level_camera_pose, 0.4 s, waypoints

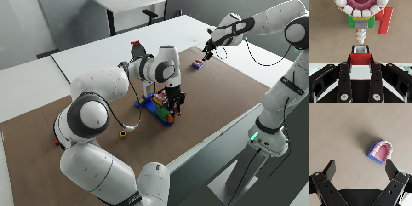R 350 716 1197, -31 91 27, 15 -23 96, 87. L 112 729 670, 16 96 -21, 81 -1 59, 37. Camera 868, 0 70 71, 100 0 0
R588679549469591527515477596087 L528682417516596479581499559037

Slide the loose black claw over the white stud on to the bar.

R592694567463588530555494583088 L528682417516596479581500559000
